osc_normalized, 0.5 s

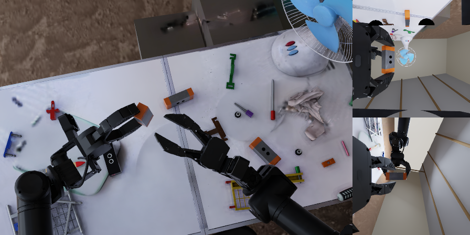R 437 -43 224, 69 68 24, 67 -73 15, 46. L 488 -9 239, 23 -96 14, -9 12 99, 96. Camera 150 21 1112, 32 -11 -94, -33 -94 0

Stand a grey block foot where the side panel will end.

[-0.115, -0.340, 0.027, -0.121, 0.253, -0.102, 0.13, 0.147, 0.132, -0.192, 0.377, -0.123, 0.185, -0.01]
